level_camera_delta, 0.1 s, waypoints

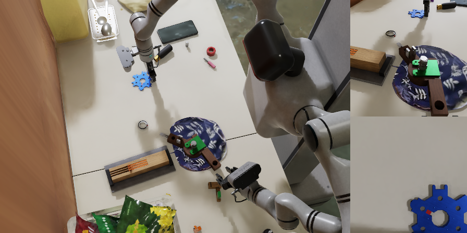R -97 1367 881, 6 100 2, -39 0 92, 39. L 165 1282 435, -41 71 58, 82 -1 58, 37. Camera 1385, 0 89 45, 100 0 0

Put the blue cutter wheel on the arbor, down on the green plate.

R500504499500498500499 L500500500500501500502
